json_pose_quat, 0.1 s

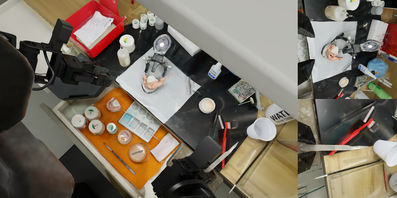R 292 -318 39, 46 -34 -82, -17 -94 30, 15. L 289 117 131, 63 -41 -66, -19 -91 38, 47. Camera 151 -185 761, 25 23 -94, 69 -73 0
{"right": {"position": [0.292, -0.318, 0.039], "rotation": [0.168, 0.952, -0.046, 0.251], "gripper": 0.015}, "left": {"position": [0.289, 0.117, 0.131], "rotation": [0.216, 0.911, -0.020, 0.350], "gripper": 0.047}}

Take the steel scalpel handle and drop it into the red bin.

{"right": {"position": [0.295, -0.318, 0.059], "rotation": [0.167, 0.951, -0.048, 0.256], "gripper": 0.005}, "left": {"position": [0.290, 0.117, 0.131], "gripper": 0.046}}
